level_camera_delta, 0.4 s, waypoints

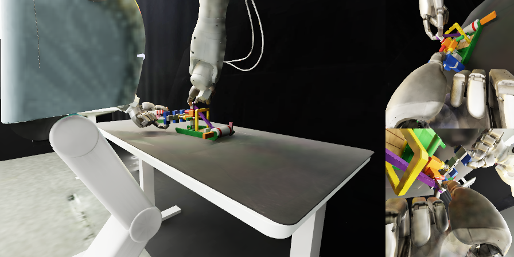R -2 68 939, -46 79 41, -66 0 -75, 14, tips -34 -85 198, -30 -103 198, -18 -75 101, 2 -78 93, 20 -85 82. L -124 128 924, 97 -4 -22, 3 100 -4, 58, tips -53 68 199, -54 138 199, -21 77 100, 0 79 94, 18 86 83. Camera 200, 0 19 98, 100 0 0

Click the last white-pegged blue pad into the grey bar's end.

R500500500500500500492r500500500 L503500505500499500457i500500500
